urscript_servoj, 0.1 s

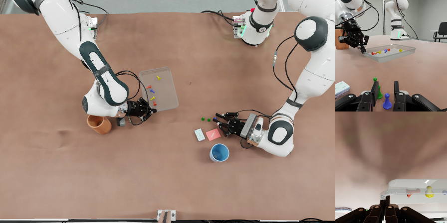R joints 29 41 3 -106 77 135 46, 488 -58 31, -16 73 -67, -98 -21 0, 4. L joints 19 71 -30 -79 -36 94 138, 530 261 36, -51 -85 -14, -86 51 -1, 30. Camera 866 32 1037, -35 -2 -94, 0 100 -2
servoj([0.5097, 0.7113, 0.0438, -1.8498, 1.3440, 2.3539, 0.7975]) # right
rq_move(244) # right
servoj([0.3356, 1.2378, -0.5228, -1.3705, -0.6312, 1.6406, 2.4009]) # left
rq_move(170) # left

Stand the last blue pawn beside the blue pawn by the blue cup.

rq_move(255) # right
servoj([0.3556, 1.0874, -0.5446, -1.5149, -0.6499, 1.6977, 2.3788]) # left
rq_move(168) # left
